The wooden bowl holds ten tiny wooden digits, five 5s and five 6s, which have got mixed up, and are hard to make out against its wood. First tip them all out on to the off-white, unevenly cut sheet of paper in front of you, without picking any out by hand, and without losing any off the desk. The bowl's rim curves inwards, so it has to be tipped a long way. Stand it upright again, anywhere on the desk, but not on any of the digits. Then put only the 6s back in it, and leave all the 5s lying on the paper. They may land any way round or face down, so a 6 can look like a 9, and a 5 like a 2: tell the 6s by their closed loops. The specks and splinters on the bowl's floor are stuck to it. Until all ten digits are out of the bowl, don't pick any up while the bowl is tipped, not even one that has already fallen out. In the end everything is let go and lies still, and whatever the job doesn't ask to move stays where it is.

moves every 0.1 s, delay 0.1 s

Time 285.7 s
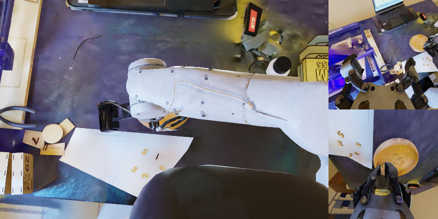C579 R491729294499600500485500599011e558628274 L402671309538555574589501454120e393679198

R502536511
R499530499
R500521499e498520499
R500509500e501513500
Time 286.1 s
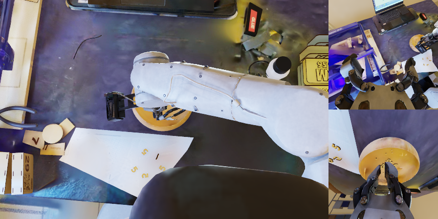C579 R493742302501600501486499599011e554637274 L402671309538555574589501454120e393679198

R499503498
hold
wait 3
R500499501500500500514
R500499500500500500506
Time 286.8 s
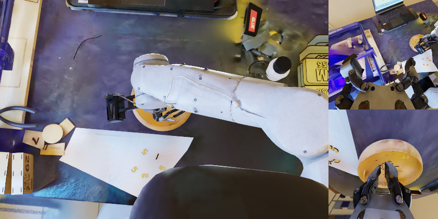C579 R493744302500600501486499599012e555640273 L402671309538555574589501454120e393679198

hold
hold
hold
hold
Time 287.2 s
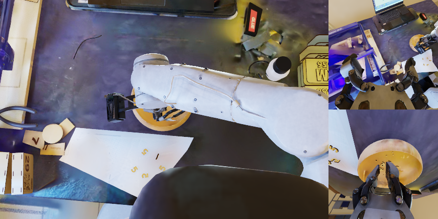C579 R493744302501600501486499599017e555639273 L402671309538555574589501454120e393679198

hold
R500487501500497500500
R500473500500495500500
R497463491500486500500
R495459481500477500500
R493476471501472500500
